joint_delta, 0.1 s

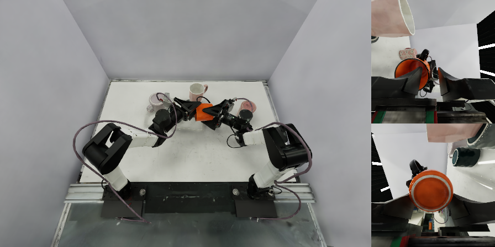R joints 12 98 31 67 -48 90, 330 -81 196, 50 86 0, 1 0 -100, 82. L joints -39 100 44 62 4 -85, 355 -40 245, 73 -68 9, -13 -1 99, 44. Camera -112 12 858, 51 0 -86, 0 -100 0

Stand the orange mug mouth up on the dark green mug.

R500500500500500500482 L495509513487492498501
